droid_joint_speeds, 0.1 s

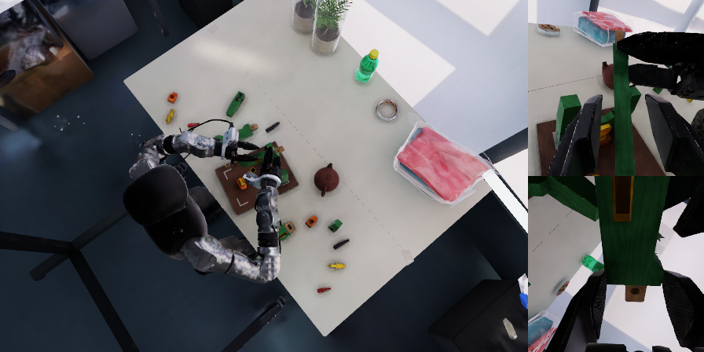R joints -42 -52 41 -20 -55 -3 25, 349 -12 177, 69 68 -26, -20 52 83, 44. L joints -19 38 -13 -37 -73 39 16, 304 28 172, 74 -65 -15, -59 -74 32, 36. Camera 107 -282 1257, 15 21 -97, 79 -61 -1

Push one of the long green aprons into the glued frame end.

[0.00, 0.00, 0.00, 0.00, 0.00, 0.00, 0.00, 1.00, -0.05, -0.03, -0.03, 0.06, 0.02, 0.01, 0.01, 0.56]
